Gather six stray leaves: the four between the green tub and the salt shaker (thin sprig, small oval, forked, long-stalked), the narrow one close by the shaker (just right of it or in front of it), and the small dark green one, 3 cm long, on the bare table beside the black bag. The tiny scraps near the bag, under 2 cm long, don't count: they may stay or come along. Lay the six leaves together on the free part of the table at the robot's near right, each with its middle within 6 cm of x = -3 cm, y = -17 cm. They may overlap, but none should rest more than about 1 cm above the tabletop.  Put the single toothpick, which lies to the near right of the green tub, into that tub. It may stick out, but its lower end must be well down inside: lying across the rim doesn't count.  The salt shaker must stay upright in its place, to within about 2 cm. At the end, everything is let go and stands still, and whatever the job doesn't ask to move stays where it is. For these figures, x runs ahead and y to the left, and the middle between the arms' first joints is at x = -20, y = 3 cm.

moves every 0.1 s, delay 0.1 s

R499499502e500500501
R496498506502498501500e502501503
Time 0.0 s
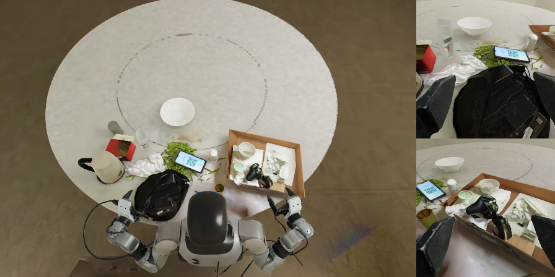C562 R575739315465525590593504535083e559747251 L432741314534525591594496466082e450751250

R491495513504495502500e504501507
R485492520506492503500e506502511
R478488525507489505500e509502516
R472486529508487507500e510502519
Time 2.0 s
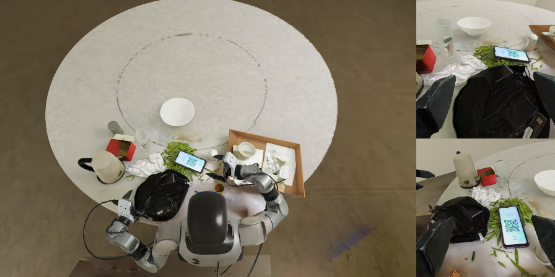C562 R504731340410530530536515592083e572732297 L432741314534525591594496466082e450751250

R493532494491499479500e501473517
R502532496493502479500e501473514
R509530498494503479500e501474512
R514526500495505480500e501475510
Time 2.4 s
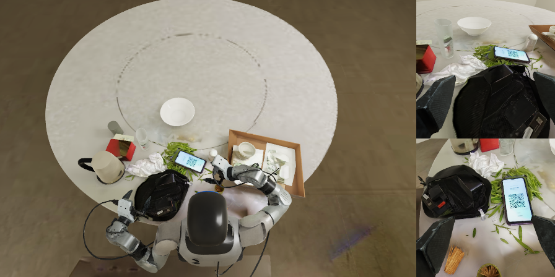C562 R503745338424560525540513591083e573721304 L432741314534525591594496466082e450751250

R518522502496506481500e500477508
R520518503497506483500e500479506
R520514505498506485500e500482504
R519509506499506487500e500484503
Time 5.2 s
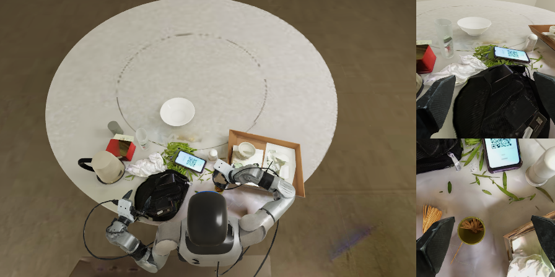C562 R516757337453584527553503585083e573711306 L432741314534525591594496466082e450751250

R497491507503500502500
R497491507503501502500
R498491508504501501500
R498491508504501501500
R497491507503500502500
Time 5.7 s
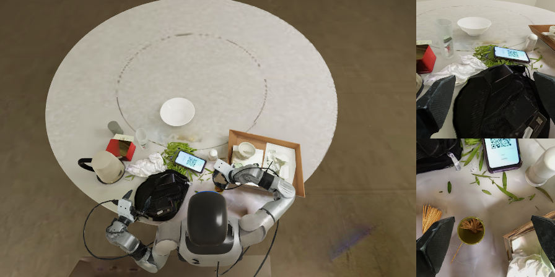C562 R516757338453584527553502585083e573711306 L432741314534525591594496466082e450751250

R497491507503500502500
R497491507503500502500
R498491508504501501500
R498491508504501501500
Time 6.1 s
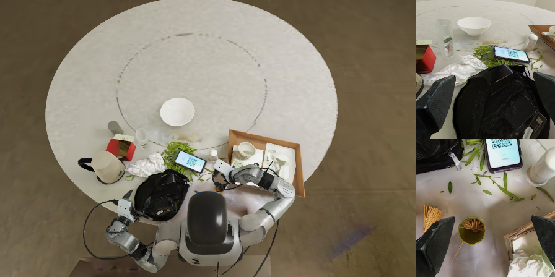C562 R516757337453584526552503585083e573711306 L432741314534525591594496466082e450751250

R490498505502499499460
R483504501500496498460
R471516495496493494460
R466525493495492490475
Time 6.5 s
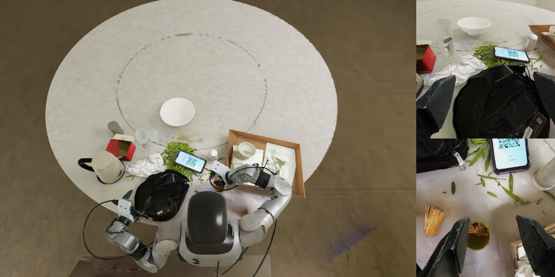C562 R512760336454586523549502587043e569713309 L432741314534525591594496466082e450751250

R460531488494491487488
R463534488495492485500
R467529490497494486500
R473524492498496488500
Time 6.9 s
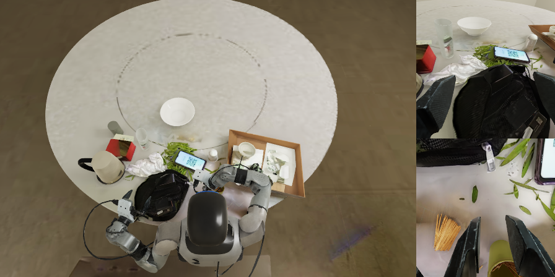C562 R495774328467594509536504593025e550719318 L432741314534525591594496466082e450751250

R481516497500498491500
R483511498501499493500
R491503503502500496500
R494497505
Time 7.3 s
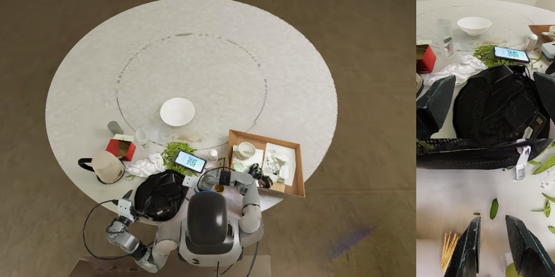C562 R490781325477597506533502594025e539722319 L432741314534525591594496466082e450751250

R497493506
R496493505
R495493504
R495493504
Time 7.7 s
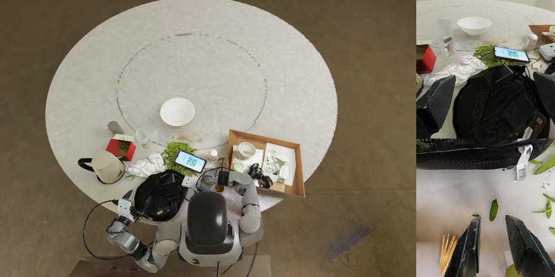C562 R491781325478597507534501594025e538722319 L432741314534525591594496466082e450751250

R495493504
R495493504
R495493504
R495493504
R495493504
R495493504
R495494503
R496496502
R498497501
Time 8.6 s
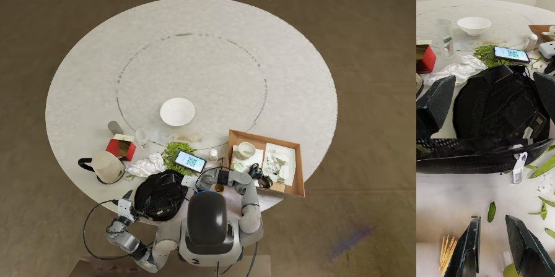C562 R490780326477597508534500594025e537721319 L432741314534525591594496466082e450751250

R498498501
R498498501
R499498501
R499498501
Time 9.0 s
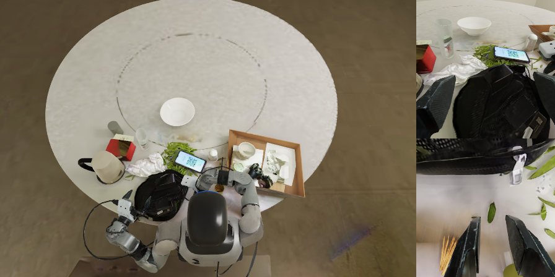C562 R490780326477597508534501594025e537721319 L432741314534525591594496466082e450751250

R499498501
R499498501
R499498501
R499498501
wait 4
R500502499
R501504499
R502505499
R503507500500501500500
R504507500
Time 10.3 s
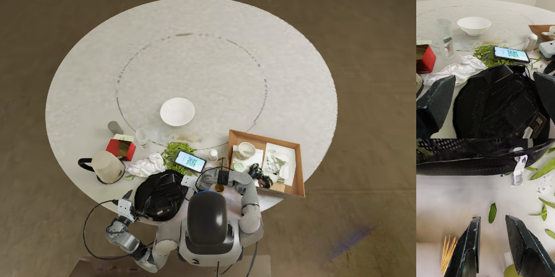C562 R490780326476597507534501594025e538721319 L432741314534525591594496466082e450751250

R503508501
R502508500
R501508501e500509497
R500508500
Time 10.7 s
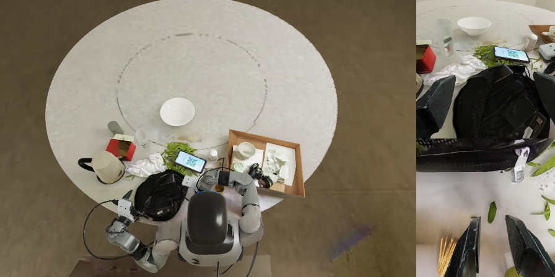C562 R490782326476597508534501594025e538722318 L432741314534525591594496466082e450751250

R500506501
R501506502
R501507501
R501509501
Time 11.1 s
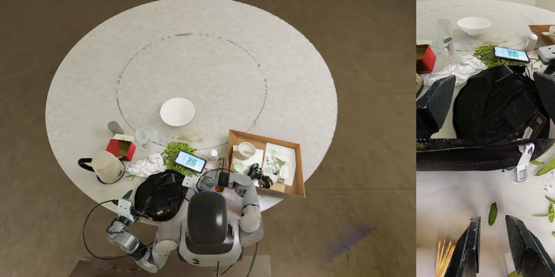C562 R490783326476597508534501594025e538724318 L432741314534525591594496466082e450751250

R501509500
R501509500
R500500500
R500500500500500500500
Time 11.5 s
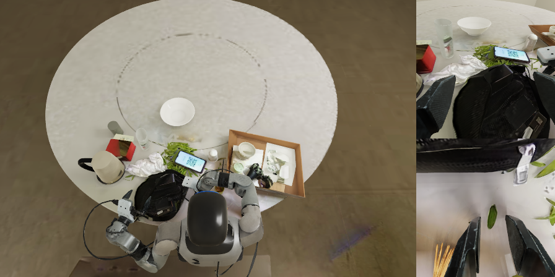C562 R490784326475597508534501594025e538725318 L432741314534525591594496466082e450751250

hold
hold
R500502500
R500503500
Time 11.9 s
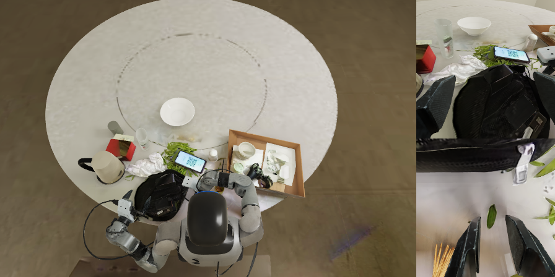C562 R490784326476597508534501594025e538725318 L432741314534525591594496466082e450751250

R500503500500500500495
R501503501501500500495
R501503500500500499494
R501503500500500499494
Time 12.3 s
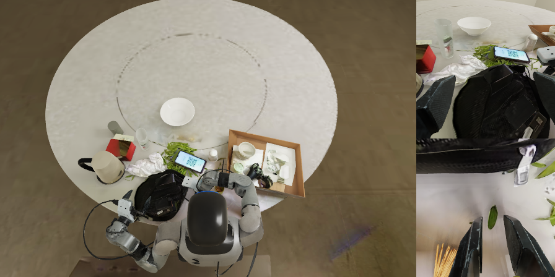C562 R490784326475597508534501594019e538725318 L432741314534525591594496466082e450751250

R501503500500500499494
R501503500500500499494
R501503499500500499495
R501503499500500499495
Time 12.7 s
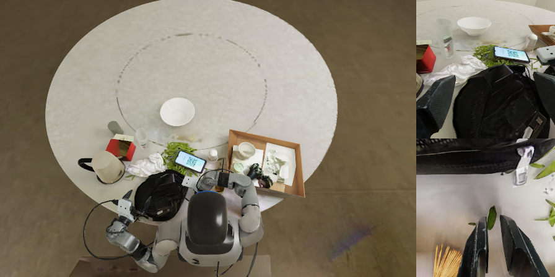C562 R490784327475597508534501594011e538725318 L432741314534525591594496466082e450751250

R501503499500500500495
R502503499500500499495
R502503499500500499495
R502503499500500499495
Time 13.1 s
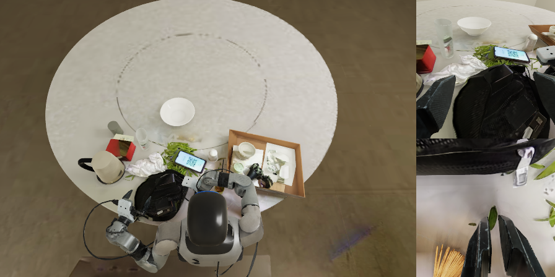C562 R489784327475597508534501594009e538725318 L433741314534525591594496466082e450751250

R502499499500500499507
R502496499
R501487498
R499479499
R500484499
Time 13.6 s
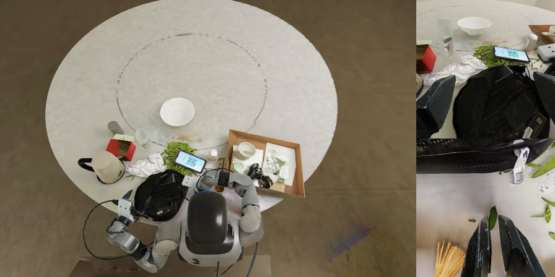C562 R490780327476597509534500594009e538724318 L433741314534525591594496466082e450751250

R500493498
hold
hold
hold
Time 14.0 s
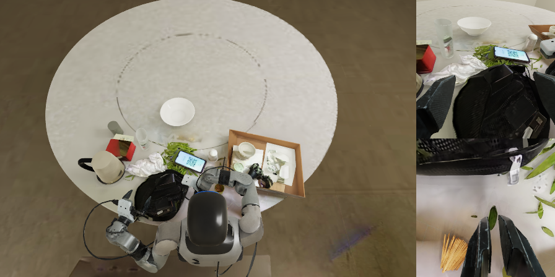C562 R490779327476597508534501594009e540722318 L433741314534525591594496466082e450751250

R505493495499497504500
R510487490497494507500
R522474480494490513500
R530464472492487516500
R545464470495490514500
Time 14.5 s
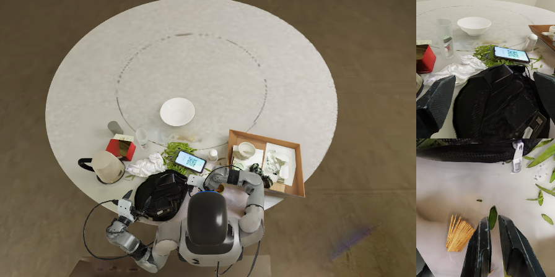C562 R499771322464593499527511596009e553719315 L433741314534525591594496466082e450751250

R552470468497492511500
R561487473499497504500
R563498481502501500500
R564511487504505495500
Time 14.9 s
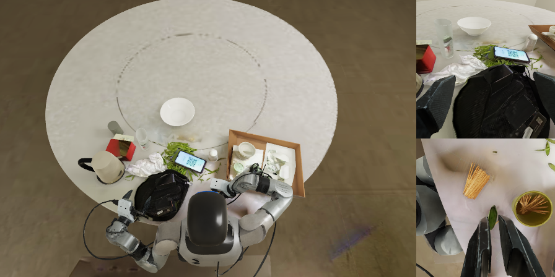C562 R522765313459591495526517595009e575712302 L433741314534525591594496466082e450751250

R566519492505506492500
R562525494506506491500
R562529495506506491500
R552530495505505493500
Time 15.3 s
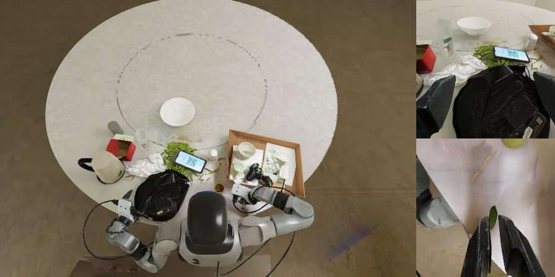C562 R546773310469595504537509593009e585704285 L433741314534525591594496466082e450751250

R547529497505504493500
R534525497503503495500
R529522496502503495500
R518515495500501496500
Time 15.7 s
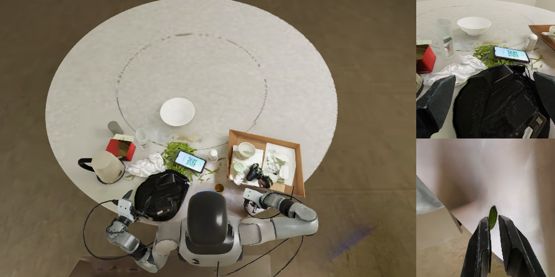C562 R558781310474596510542501591009e586702280 L433741314534525591594496466082e450751250

R511509494
R507505494
R506504494
R506504494
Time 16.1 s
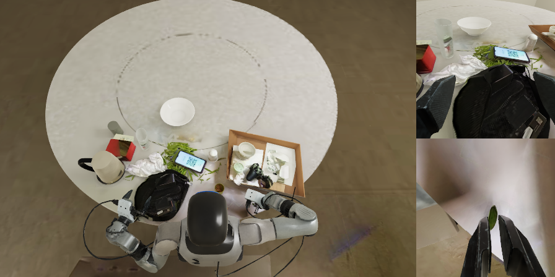C562 R559782310475596511542500591009e586703280 L433741314534525591594496466082e450751250

R506504494
R506504494499501498514
R506504494499501498510
R505503494498500499505
R505503492
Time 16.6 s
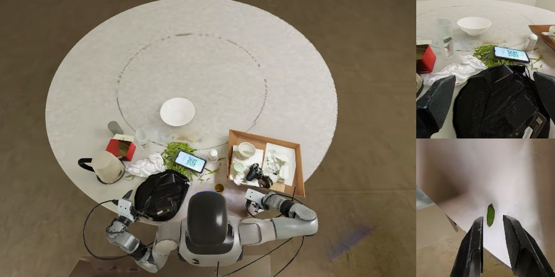C562 R559782311476596512542499591019e586703280 L433741314534525591594496466082e450751250

R505504492
R506504493
R507504493498501498500
R507504493498501498500
